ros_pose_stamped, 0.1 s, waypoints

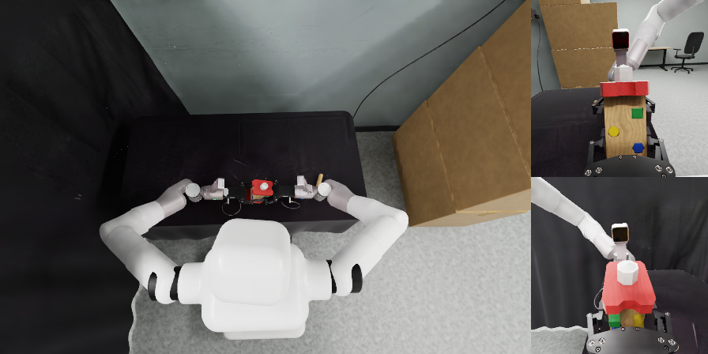R 335 -33 160, 3 100 9, 100 -3 0, 70. L 335 0 137, -1 -100 -9, -100 2 -1, 58. Camera 19 -23 1189, 35 -2 -94, -4 -100 1
right_pose: {position: {x: 0.3349, y: -0.0333, z: 0.1603}, orientation: {x: -0.483, y: -0.472, z: -0.530, w: 0.513}}
right_gripper: {position: 0.0698}
left_pose: {position: {x: 0.3348, y: -0.0003, z: 0.1365}, orientation: {x: 0.516, y: -0.527, z: 0.476, w: 0.479}}
left_gripper: {position: 0.0580}

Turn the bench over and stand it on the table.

right_pose: {position: {x: 0.3345, y: -0.0281, z: 0.1613}, orientation: {x: -0.484, y: -0.471, z: -0.532, w: 0.511}}
right_gripper: {position: 0.0699}
left_pose: {position: {x: 0.3348, y: -0.0003, z: 0.1364}, orientation: {x: 0.517, y: -0.530, z: 0.473, w: 0.477}}
left_gripper: {position: 0.0176}
